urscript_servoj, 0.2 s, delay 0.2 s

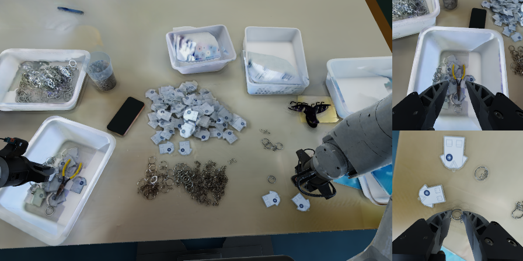R joints 35 -73 -105 -118 48 -6 1, 276 -327 23, 1 0 -100, 94 34 1, 25. L joints 111 52 -52 -114 -111 -3 -17, 320 425 124, 35 -13 -93, -33 -94 0, 33. Camera 95 17 799, 43 -2 -90, -5 -100 0
servoj([0.6090, -1.2737, -1.8241, -2.0671, 0.8361, -0.1053, 0.0168]) # right
rq_move(174) # right
servoj([1.9443, 0.9134, -0.9106, -1.9980, -1.9388, -0.0453, -0.2982]) # left
rq_move(147) # left

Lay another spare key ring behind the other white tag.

servoj([0.5811, -1.2695, -1.8125, -2.0575, 0.8392, -0.0928, 0.0069]) # right
rq_move(130) # right
rq_move(144) # left
